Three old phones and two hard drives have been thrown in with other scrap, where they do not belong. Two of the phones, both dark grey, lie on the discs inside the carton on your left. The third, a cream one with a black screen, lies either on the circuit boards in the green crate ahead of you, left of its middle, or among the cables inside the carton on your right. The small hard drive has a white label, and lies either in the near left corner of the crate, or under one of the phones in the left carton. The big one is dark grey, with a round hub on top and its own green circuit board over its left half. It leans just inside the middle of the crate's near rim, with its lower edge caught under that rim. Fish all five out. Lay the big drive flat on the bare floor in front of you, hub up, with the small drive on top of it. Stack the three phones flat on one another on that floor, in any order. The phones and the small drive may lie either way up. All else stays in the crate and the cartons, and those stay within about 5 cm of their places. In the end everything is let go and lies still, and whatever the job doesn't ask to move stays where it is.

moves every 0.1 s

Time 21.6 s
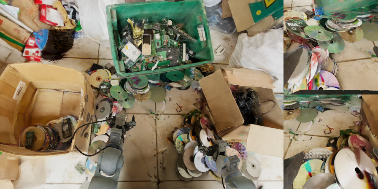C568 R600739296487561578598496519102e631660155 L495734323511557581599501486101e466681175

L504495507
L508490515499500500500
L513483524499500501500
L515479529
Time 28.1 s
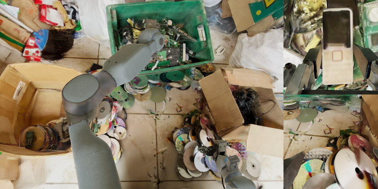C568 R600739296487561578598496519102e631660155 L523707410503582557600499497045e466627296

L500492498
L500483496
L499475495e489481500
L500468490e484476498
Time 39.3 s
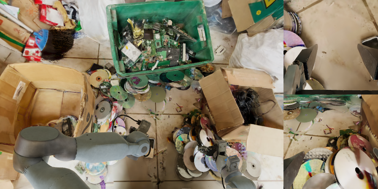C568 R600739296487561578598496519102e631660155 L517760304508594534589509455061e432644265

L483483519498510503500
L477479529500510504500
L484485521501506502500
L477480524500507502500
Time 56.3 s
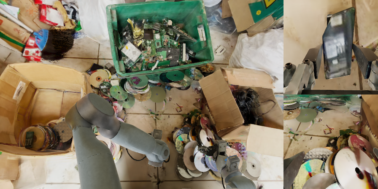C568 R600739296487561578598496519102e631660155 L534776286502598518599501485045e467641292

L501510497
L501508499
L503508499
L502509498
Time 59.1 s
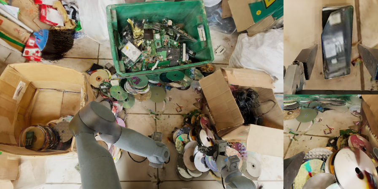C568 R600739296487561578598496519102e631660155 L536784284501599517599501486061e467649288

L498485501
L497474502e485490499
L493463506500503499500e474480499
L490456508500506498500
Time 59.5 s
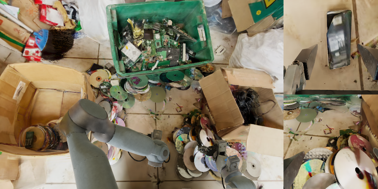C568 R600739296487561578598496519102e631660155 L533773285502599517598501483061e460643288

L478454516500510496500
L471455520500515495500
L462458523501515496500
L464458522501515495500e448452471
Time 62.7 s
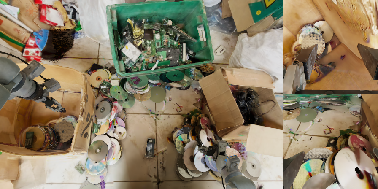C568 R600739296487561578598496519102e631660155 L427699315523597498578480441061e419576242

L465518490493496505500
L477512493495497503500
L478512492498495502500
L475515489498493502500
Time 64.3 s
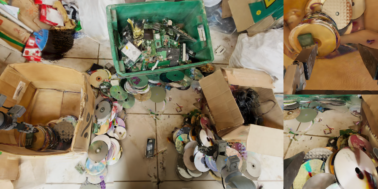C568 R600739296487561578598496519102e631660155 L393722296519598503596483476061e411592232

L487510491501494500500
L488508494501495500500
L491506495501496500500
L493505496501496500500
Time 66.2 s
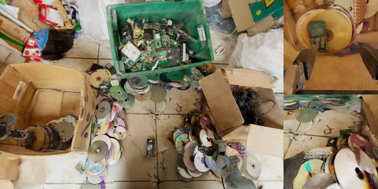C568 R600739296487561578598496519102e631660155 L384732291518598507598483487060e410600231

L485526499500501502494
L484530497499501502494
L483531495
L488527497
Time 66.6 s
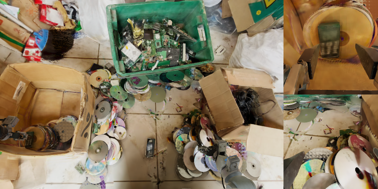C568 R600739296487561578598496519102e631660155 L379742291517598507598484486055e412605241

L490524496
L496519497
L499515499e502511505
L501511501
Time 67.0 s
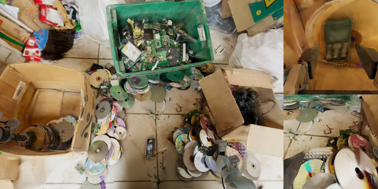C568 R600739296487561578598496519102e631660155 L377750290516599506598485487054e414612247

L501508502
L501504502
L501503501
L501501502501500501460
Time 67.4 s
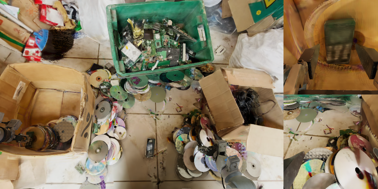C568 R600739296487561578598496519102e631660155 L377752290515599506598485487049e414613247

L501500502501500501460
L503500501500500500460
L502500500500500499460
L502500500500500499460
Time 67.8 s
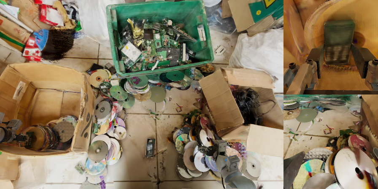C568 R600739296487561578598496519102e631660155 L377752290515599506598486487040e414613247

L501500501500500500460
hold
L501500502
L501500502
L501500501
L501494501
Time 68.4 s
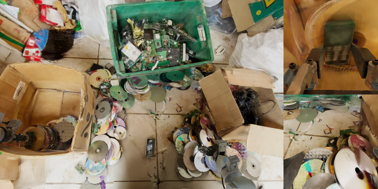C568 R600739296487561578598496519102e631660155 L377752290515599506598486487040e414613247

L501489501
L503480501
L505475501
L513468505502501499490
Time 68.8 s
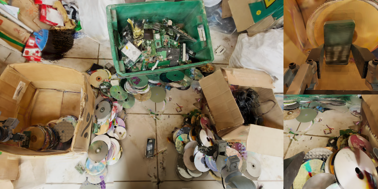C568 R600739296487561578598496519102e631660155 L377744289514599505598487486040e412607241

L519463508502502499490
L527469517504507497490
L530476527506511495490
L522485520504509496490
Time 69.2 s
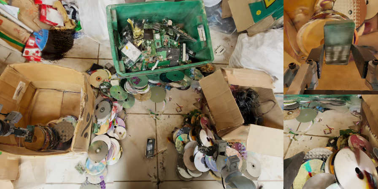C568 R600739296487561578598496519102e631660155 L386733295518598508596484476040e410601233

L519488518504510498490
L523487522505514497490
L519490518504510497490
L517490518504509498490
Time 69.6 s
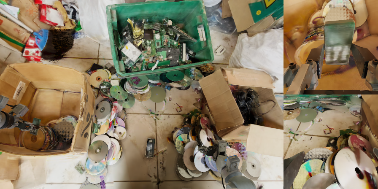C568 R600739296487561578598496519102e631660155 L393729302523597511591483461040e411599235

L522489519504513497490
L518490517503510497490
L515491516503508498490
L514493514503509498490
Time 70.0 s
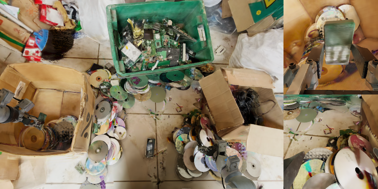C568 R600739296487561578598496519102e631660155 L400725309528595512584482448040e412598238

L517491517504510498490
L509494510502506499490e500502502
L508496506501504499490
L509495508502504498490
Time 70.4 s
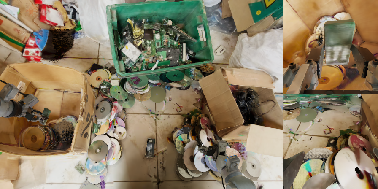C568 R600739296487561578598496519102e631660155 L404723313530594512578483440040e412597240

L509495508502505498490
L506496507501504499490
L505497506501504499490
L506497506501504499490
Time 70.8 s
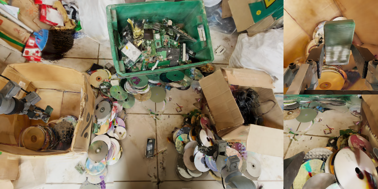C568 R600739296487561578598496519102e631660155 L406722315533594512574482436040e413597242

L506496506501503499490
L506496506502503499490
L504497504
L502498502
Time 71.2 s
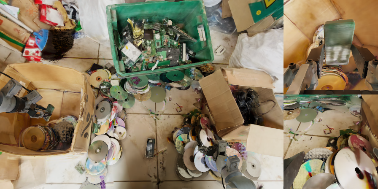C568 R600739296487561578598496519102e631660155 L408721317534593513573483433040e413597243

L502499502
L502499502
L502499501
L502499501
L502499501
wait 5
L505492507502501501490
L510483514504502501490
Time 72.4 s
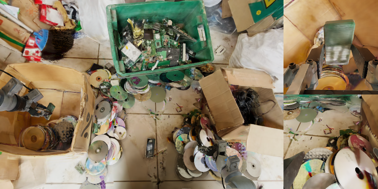C568 R600739296487561578598496519102e631660155 L409718319533593514572485432040e413596242

L517473522506503500490
L520468526507503501490
L524463531509504501490
L527460533510504501490e497496486
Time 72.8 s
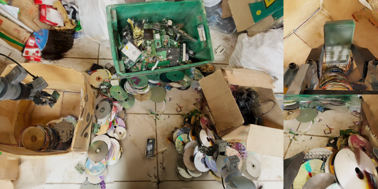C568 R600739296487561578598496519102e631660155 L417705330532592522568494427040e413592239

L528460532510504501490e496499486
L532459533511504500490
L537462530512505499490
L542466526512506499490
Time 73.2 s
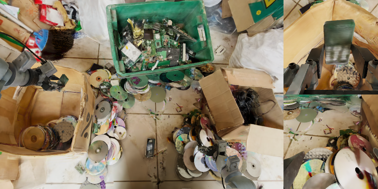C568 R600739296487561578598496519102e631660155 L430690343533588534563507423040e412591234

L540476517511505499490
L537483511510504499490e495511487
L535488507508503498490
L525492505505502498490
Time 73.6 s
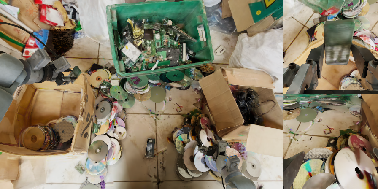C568 R600739296487561578598496519102e631660155 L444683348536583544559517421040e411594230

L526496502505502498490
L531497502506501498490
L539496500507502497490
L527496500505502498490
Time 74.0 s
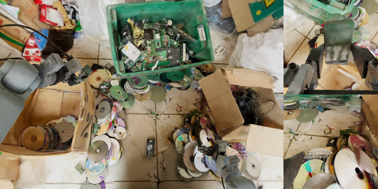C568 R600739296487561578598496519102e631660155 L455681350538578550558522421040e410596228

L526504497502500497490
L530509497502497496490
L536514491501497495490e498513498
L524510492500498496490e498511498
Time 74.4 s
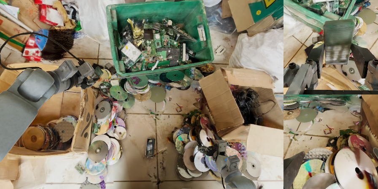C568 R600739296487561578598496519102e631660155 L466684349540574554561522424040e410598228

L520515491498496495490
L520522490496493494490
L525529484494492494490
L516520489496495497490
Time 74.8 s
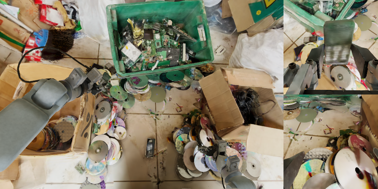C568 R600739296487561578598496519102e631660155 L474691346541573555570514430040e410600229

L515521488496496496490
L517525488495492494490
L522531483493492493490
L514520488496496496490e500506505
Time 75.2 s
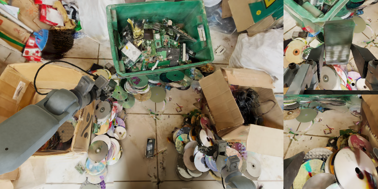C568 R600739296487561578598496519102e631660155 L481700342541573554577504436040e410600233

L512520489496495497490e500508505
L516523489495492495490
L523530483494492493490
L513519489496495496490
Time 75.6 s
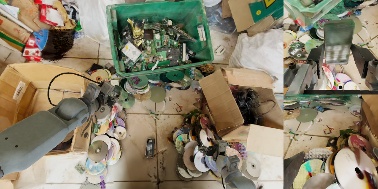C568 R600739296487561578598496519102e631660155 L487709338541573554583495444040e411602238

L512520488495496497490
L516524488494493495490
L521530483493492494490
L513520488496495497490
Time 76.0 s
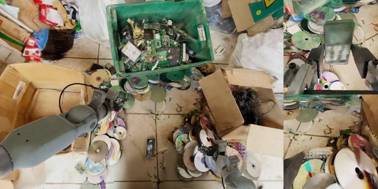C568 R600739296487561578598496519102e631660155 L493718334540575553587486453040e413604244

L514518487495496498490
L517522485493493498490
L523527480491493498490e508514519
L516518485494496498490e504512510
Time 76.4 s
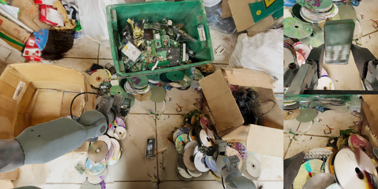C568 R600739296487561578598496519102e631660155 L499725329537578550591481462040e415607250

L515517485493497500490
L516521482490496502490
L522522478488497502490
L520521476487497505490
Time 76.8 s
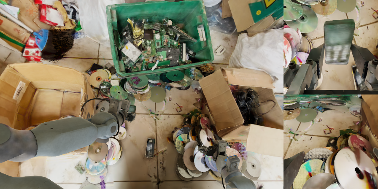C568 R600739296487561578598496519102e631660155 L506734322532586540593478471040e420610260

L520520475486498507490
L517512482490500505490
L515512482490500505490e515510519
L515517478487499508490e521513524
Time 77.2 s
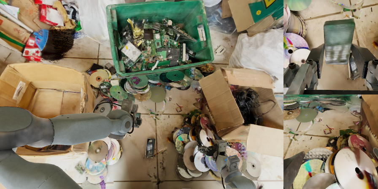C568 R600739296487561578598496519102e631660155 L512740313523594524596483477040e428612270

L514512484491500505490
L514512486491500505490
L513518479486498508490
L515512485490500505490
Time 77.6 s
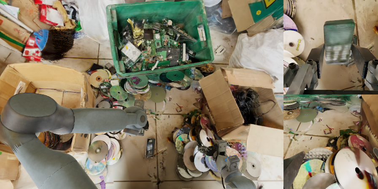C568 R600739296487561578598496519102e631660155 L519746305515598509597487479040e438616281

L512512487491499505490
L513517479487498508490
L513512485491500505490
L512513487491499505490e520520510
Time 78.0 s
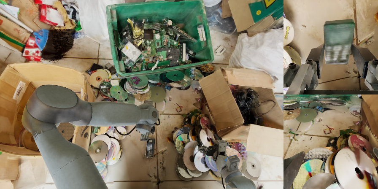C568 R600739296487561578598496519102e631660155 L524750298507600494598493482040e448621288

L513518480487498508490e528528512
L516514483490500505490
L511519489493499504490
L510526487492498505490
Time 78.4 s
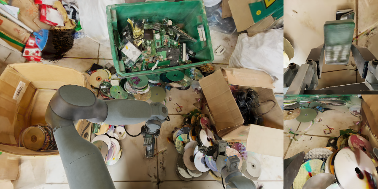C568 R600739296487561578598496519102e631660155 L530757292499598481599498484040e457629292

L513531481490499505490e524541498
L506519490495499503490e508533493
L505521493497498501490
L505524494
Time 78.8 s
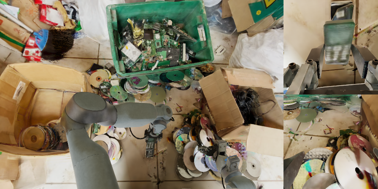C568 R600739296487561578598496519102e631660155 L533766288496596474599500485040e464640291

L505526492498500501490e508529490
L503522492e504528488
L504518493498499500490
L502510496
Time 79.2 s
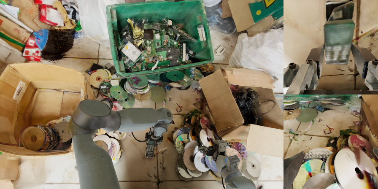C568 R600739296487561578598496519102e631660155 L534774285495596472599501485040e466649288

L501508498
L501509498e500514492
L501510497e500516491
L501509496
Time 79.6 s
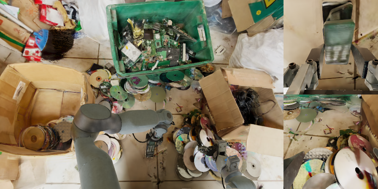C568 R600739296487561578598496519102e631660155 L535777285495596472599501484040e467653286

L499508498
L500508498
L501507497
L500505498e501508495
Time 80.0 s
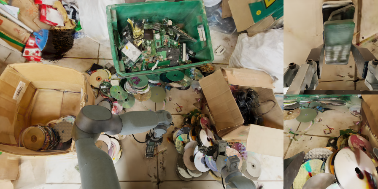C568 R600739296487561578598496519102e631660155 L535780285495596472599501485040e468654285

L500502498e500507495
L499501498
L497501499
L498501498
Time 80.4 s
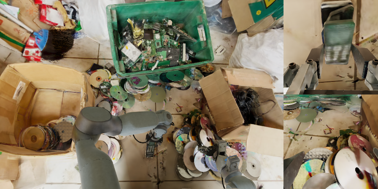C568 R600739296487561578598496519102e631660155 L536780285495596472599501485040e467656284

L498501498
L498501498
L498501498
L498501498
L498501498
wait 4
R498500506500498499500 L500502500
R496500511500496499500 L500503500
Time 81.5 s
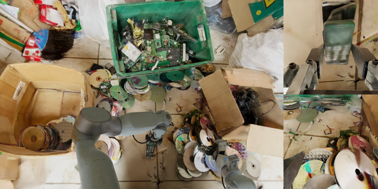C568 R600738297486561578598496521102e632661156 L535780284495596472599501485040e467656284

R493499518501493498500 L501502501499500500516
R491500521501491497500 L501501501500500500516
R490500525501490496500 L502498501500499500514
R489500527501490496500 L502496500500499500505
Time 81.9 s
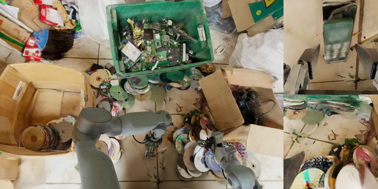C568 R596738306479561577594491533102e638667165 L535780284494596471599501485054e467656284

R489499529502489497500 L501485501
R489499529501489497500 L500475502
R492500526501491496500 L501468509503502499500e485490500
R492499524501492497500 L501466513505505499500e485489500
